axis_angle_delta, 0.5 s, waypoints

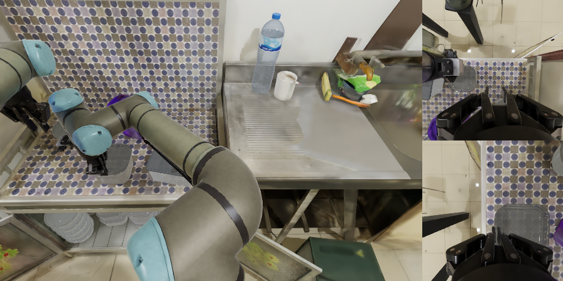R 408 422 102, -1 1 -100, 98 18 0, 6. L 441 602 258, 0 -2 -100, -18 98 -2, 35. Camera 3 -8 773, 67 9 -73, 15 -99 2

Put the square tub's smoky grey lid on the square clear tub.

right position: 0.0 0.0 -0.7; rotation: -0.66 0.73 0.18 0.1; gripper: 0.0
left gripper: 3.5
